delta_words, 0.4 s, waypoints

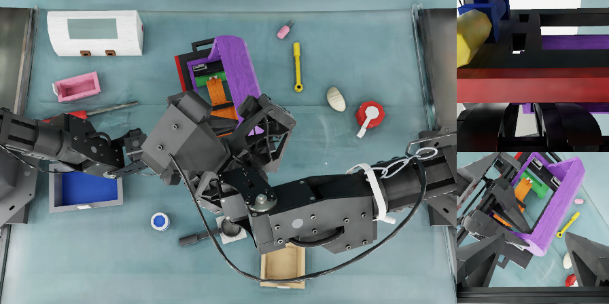R 5 517 174, -16 71 68, 60 -48 64, 60. L 17 605 197, 97 -2 24, -24 0 97, 8. Camera 783, 0 97 26, 100 0 0

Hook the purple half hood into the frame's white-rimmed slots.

R left 1 tipaway 0 open 1 L left 1 down 7 tipright 1 close 8
